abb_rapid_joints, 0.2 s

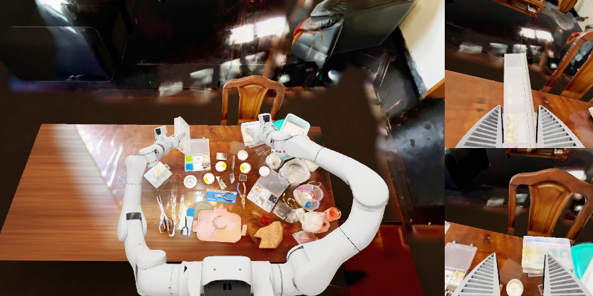R joints 81 -48 -140 -110 136 -19 -30, 663 -155 345, 62 18 -76, 24 -97 -3, 68. L joints 26 33 4 -91 -79 63 29, 704 251 195, 69 -25 -68, 2 -93 37, 50. Camera 50 21 1415, 42 -1 -91, 0 -100 1
T_ROB_R: MoveAbsJ [80.8,-48.3,-139.9,-109.7,136.1,-19.1,-29.6], vmax, fine, tool0;
T_ROB_R: g_MoveTo 68.4;
T_ROB_L: MoveAbsJ [25.8,32.9,4.4,-90.7,-78.9,62.9,28.8], vmax, fine, tool0;
T_ROB_L: g_MoveTo 50.5;

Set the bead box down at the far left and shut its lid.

T_ROB_R: g_MoveTo 69.8;
T_ROB_L: MoveAbsJ [23.5,37.9,8.8,-89.0,-76.4,61.6,26.5], vmax, fine, tool0;
T_ROB_L: g_MoveTo 39.5;
